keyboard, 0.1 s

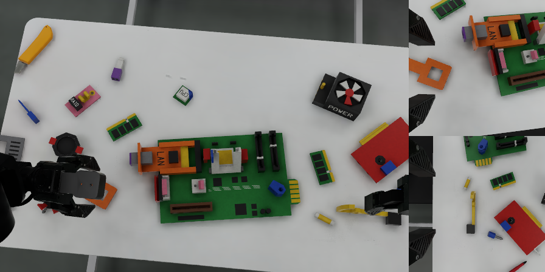R 344 901 149, 0 100 0, 100 0 -9, 77. L -243 1064 225, 30 94 13, -11 17 -98, 73. Camera 1158, 0 95 31, 100 0 0

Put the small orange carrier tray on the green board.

R> x1 L> f4 k1 e3 j3 x1
